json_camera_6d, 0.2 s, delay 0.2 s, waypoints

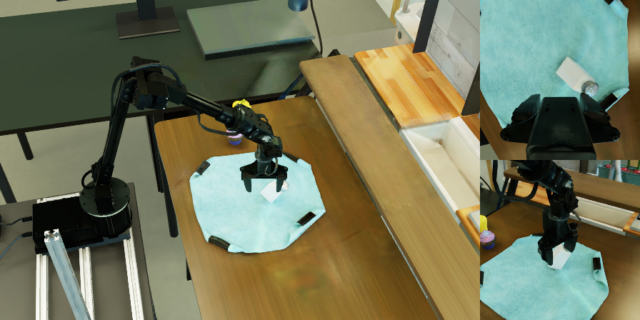R 51 54 1270, 3 66 75, 100 0 -4, 55. Camera 1030, 0 -70 -72
{"arm": {"position": [0.051, 0.054, 1.270], "rotation": [0.025, -0.752, 0.659, 0.999, 0.002, -0.036], "gripper": 0.055}}

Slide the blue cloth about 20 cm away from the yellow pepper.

{"arm": {"position": [0.058, 0.087, 1.263], "rotation": [0.039, -0.745, 0.666, 0.999, 0.019, -0.037], "gripper": 0.056}}
